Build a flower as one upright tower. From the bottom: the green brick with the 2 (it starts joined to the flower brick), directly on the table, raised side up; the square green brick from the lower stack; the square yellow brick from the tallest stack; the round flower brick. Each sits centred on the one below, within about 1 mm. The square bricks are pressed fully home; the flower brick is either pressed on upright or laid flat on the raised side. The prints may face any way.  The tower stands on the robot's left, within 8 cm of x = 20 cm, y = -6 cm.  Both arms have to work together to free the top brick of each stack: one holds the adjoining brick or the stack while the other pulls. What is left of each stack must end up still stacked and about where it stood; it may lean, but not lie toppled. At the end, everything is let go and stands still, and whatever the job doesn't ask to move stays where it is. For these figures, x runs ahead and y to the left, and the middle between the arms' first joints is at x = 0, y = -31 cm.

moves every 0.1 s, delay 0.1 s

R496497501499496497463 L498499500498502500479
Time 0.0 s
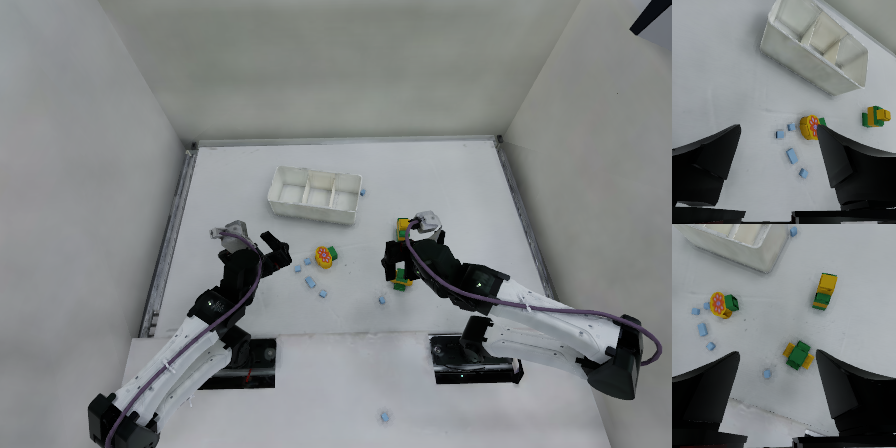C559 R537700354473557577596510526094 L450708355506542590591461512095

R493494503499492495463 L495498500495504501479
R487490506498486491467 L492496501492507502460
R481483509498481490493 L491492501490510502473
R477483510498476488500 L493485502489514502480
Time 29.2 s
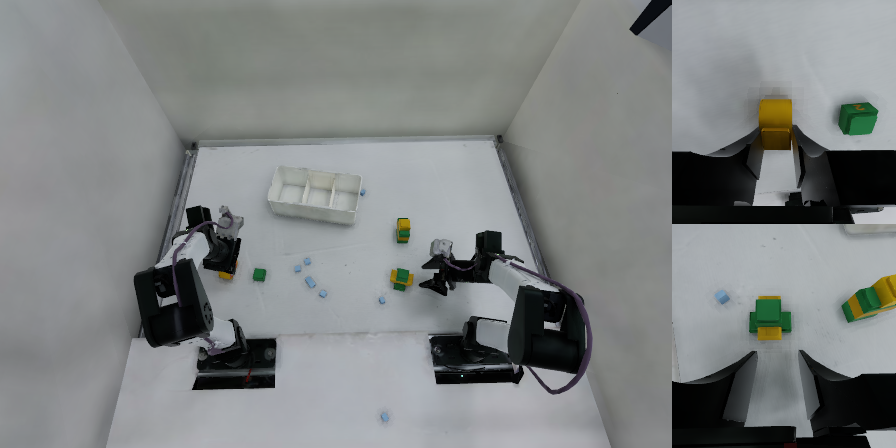C559 R552729351418549528529493595050 L413737355507596529596501473032

R499505487496499506500 L500502497
R497503487496499506500 L500502497
R495500487496499507500 L499502497
R494498488496499507500 L500502497
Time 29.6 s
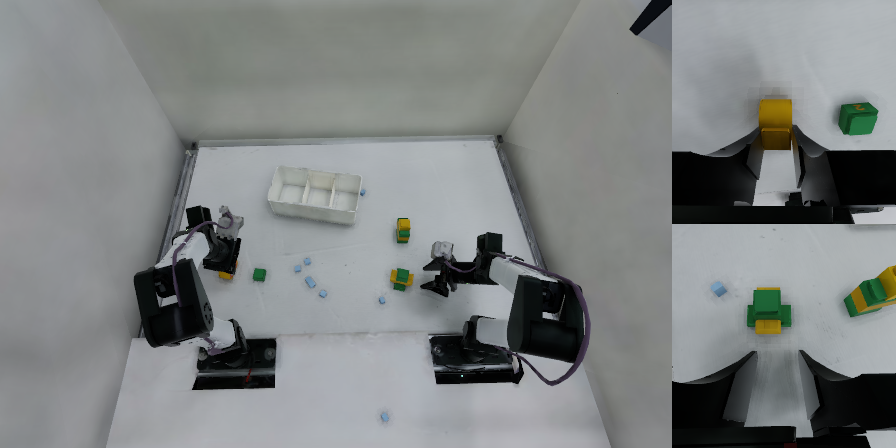C559 R553731350418550528528492596050 L413737355507596529596501473032

R494497488495499507500 L500502497
R494497488495500507500 L500502497
R494496488495500507500 L500502497
R495497489495500507500 L499502497
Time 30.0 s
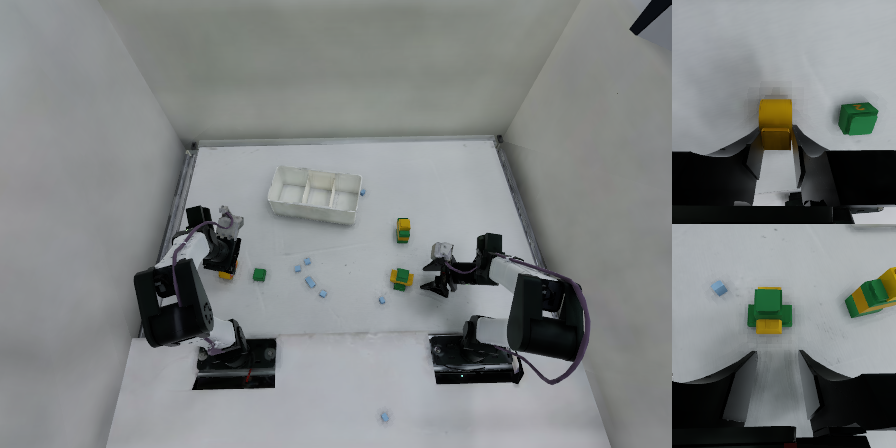C559 R553731350417548528528493596050 L413737355507596529596501473032

R496497491496500505500 L500502497
R497498494497500503500 L500502497
R498499497 L500502497
L500502497
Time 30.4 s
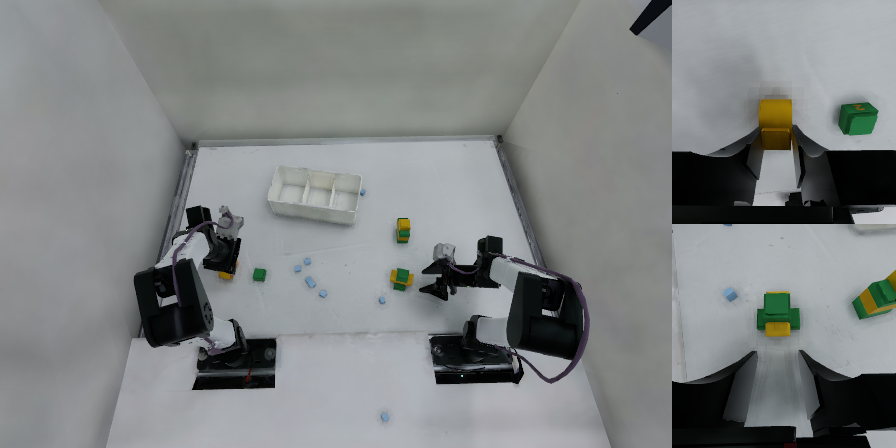C559 R552730348415545526528497596050 L413737355507596529596501473032

L500502497
L500502497
L500502497
L500502497
L500502497
L500502497
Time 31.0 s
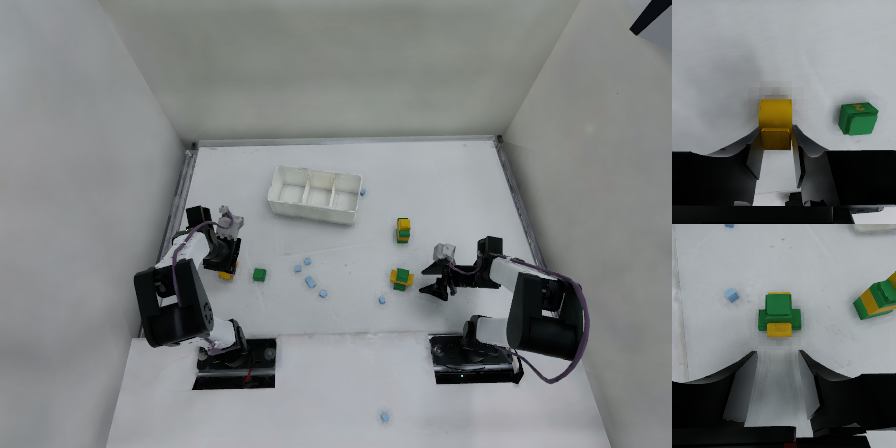C559 R552730347415545526528498596050 L413737355507596529596501473032

L500502497
L500502497
R499503502 L500501497498500500517
R497506502 L500500497498500500517
